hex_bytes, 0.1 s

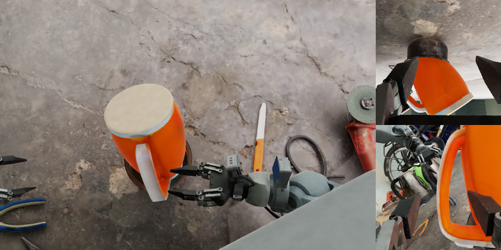R -30 1001 200, -100 -4 8, 5 47 88, 57. L -354 1014 217, 65 71 27, -39 0 92, 66. Camera 1189, 0 95 31, 100 0 0

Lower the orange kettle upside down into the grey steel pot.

8BB7997647FC802806410800800800800800800598
